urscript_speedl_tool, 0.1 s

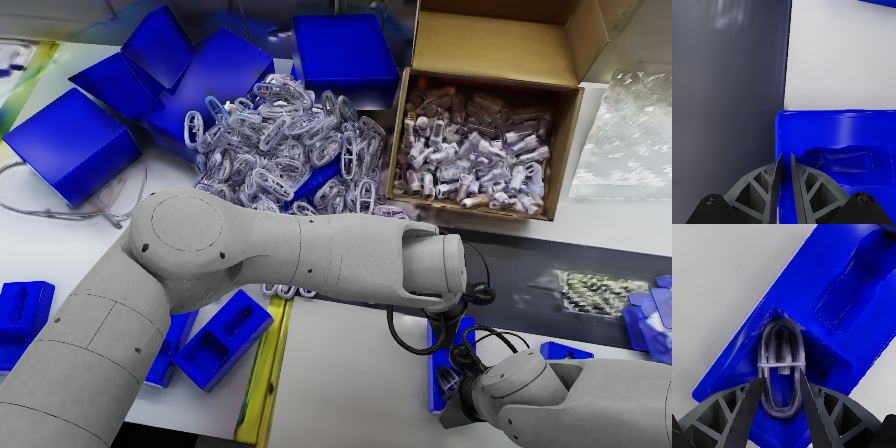R 206 814 90, -9 98 15, 84 0 55, 29. L 211 806 212, 35 94 -3, -7 -1 -100, 9. Camera 838, 0 90 45, 100 0 0

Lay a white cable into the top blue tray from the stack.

speedl(in_tool([-0.001, 0.003, -0.029, 0.00, 0.00, 0.00]), a=5) # right
rq_move(202) # right
speedl(in_tool([0.000, 0.000, 0.000, 0.00, 0.00, 0.00]), a=5) # left
rq_move(255) # left
